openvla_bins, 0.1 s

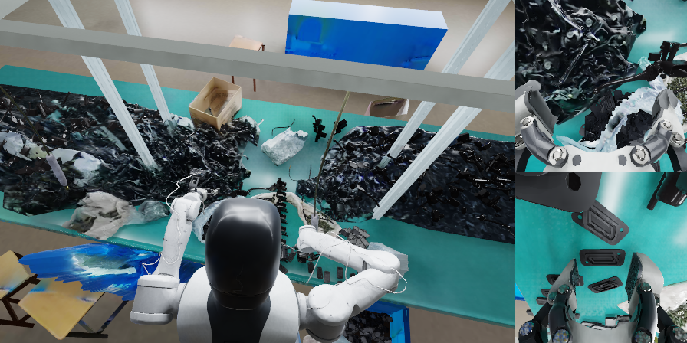R 217 423 1341, -1 55 83, -2 -83 55, 60. L -254 77 1319, 17 -32 93, 98 19 -12, 120. Camera 1362, 1 -56 -83

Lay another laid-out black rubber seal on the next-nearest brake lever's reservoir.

128 128 129 128 128 128 125 128 128 128 128 128 128 255
